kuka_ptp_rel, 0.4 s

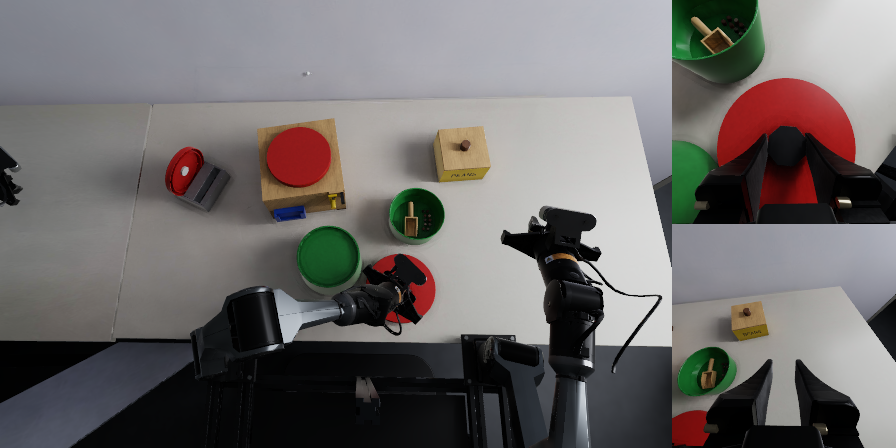R joints -13 45 -35 1 35 -1, 244 -353 258, 75 -16 -64, -20 -98 1, 24. L joints -75 116 -63 43 20 -68, 155 -101 50, 34 -36 -87, -72 -70 0, 41. Camera -1 1 1031, 30 5 -95, 1 -100 -5

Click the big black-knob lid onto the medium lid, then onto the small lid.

R: GRIP(24.4)
L: PTP_REL {A1 0.03, A2 -0.72, A3 -0.55, A4 0.83, A5 -0.54, A6 -0.41}
L: GRIP(54.6)
